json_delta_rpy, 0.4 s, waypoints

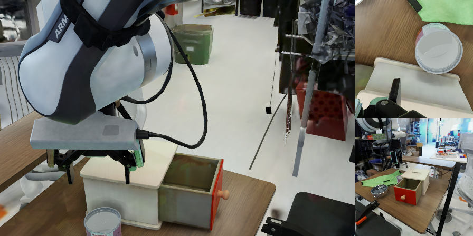R 632 -11 138, 5 -8 -100, 88 47 0, 90. Camera 258 426 571, 40 -78 -48, -89 -46 0

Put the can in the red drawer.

{"arm": {"position": {"x": 2.0, "y": 1.5, "z": -90.3}, "rotation": {"roll": 0.4, "pitch": 0.4, "yaw": 0.0}, "grip": 1.00}}
